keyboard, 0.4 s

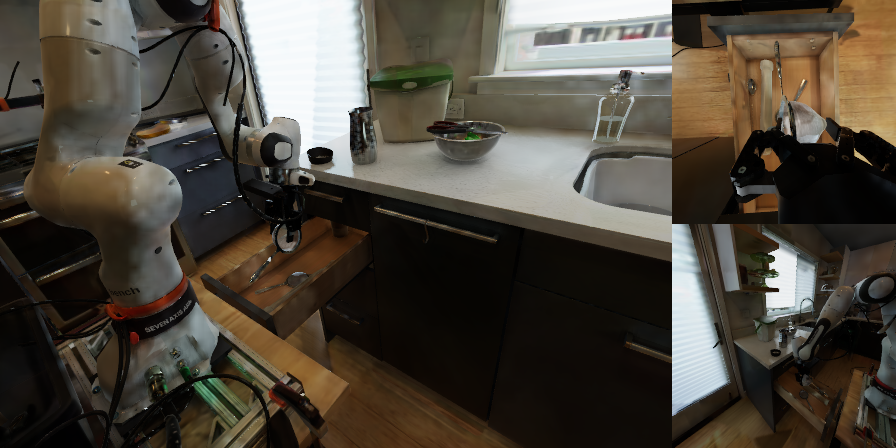R -234 516 854, -21 96 -21, -73 -2 68, 72. Camera 370, -6 50 86, 99 13 0

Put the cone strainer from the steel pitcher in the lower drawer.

> a1 f26 k1 j1 x40
